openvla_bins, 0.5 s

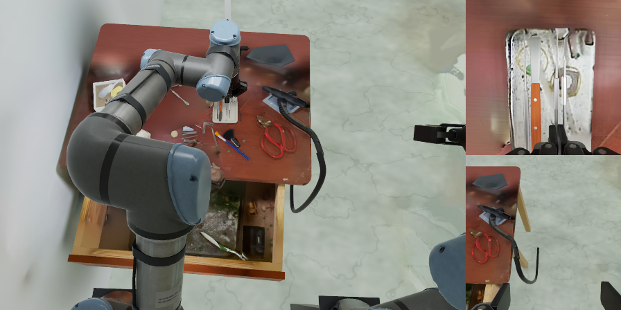R 388 -42 649, 1 -13 99, 100 4 -1, 88. L -19 -184 1141, 0 37 93, 100 1 0, 5. Camera 1012, 0 -37 -93

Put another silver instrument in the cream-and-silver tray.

128 128 128 128 128 128 255 128 129 129 128 128 128 58
